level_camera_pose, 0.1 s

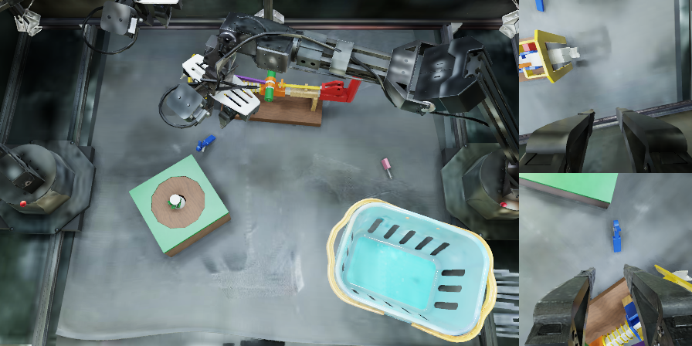R -98 737 361, -23 95 -23, -76 -3 65, 27. L -214 687 551, 1 100 0, -97 1 26, 24. Camera 862, -2 95 32, 100 2 0
R476684340477595477424497565027 L446672388501600500403501526024

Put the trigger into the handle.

R471688338475594478421494561026 L446672388501600500403501526022
